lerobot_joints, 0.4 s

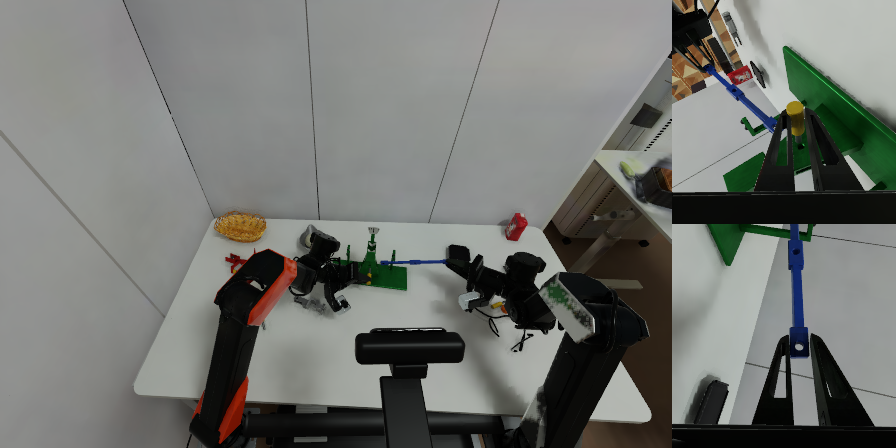R joints 0 113 -31 -65 53 -109, 392 -213 112, 60 78 -18, 3 20 98, 14. L joints -30 123 -62 -21 -46 135, 359 17 65, 16 -87 -46, 19 48 -86, 11. Camera -125 74 773, 70 4 -71, 5 -100 -1
{"right_j1.pos": -0.1, "right_j2.pos": 112.9, "right_j3.pos": -31.1, "right_j4.pos": -64.6, "right_j5.pos": 52.7, "right_j6.pos": -109.3, "right_grip.pos": 15, "left_j1.pos": -29.7, "left_j2.pos": 122.8, "left_j3.pos": -61.6, "left_j4.pos": -21.0, "left_j5.pos": -46.0, "left_j6.pos": 135.2, "left_grip.pos": 13}

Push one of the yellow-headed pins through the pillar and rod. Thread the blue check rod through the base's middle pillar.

{"right_j1.pos": 2.4, "right_j2.pos": 113.6, "right_j3.pos": -31.0, "right_j4.pos": -65.7, "right_j5.pos": 50.2, "right_j6.pos": -108.5, "right_grip.pos": 0, "left_j1.pos": -29.7, "left_j2.pos": 122.8, "left_j3.pos": -61.7, "left_j4.pos": -21.0, "left_j5.pos": -46.0, "left_j6.pos": 135.3, "left_grip.pos": 0}
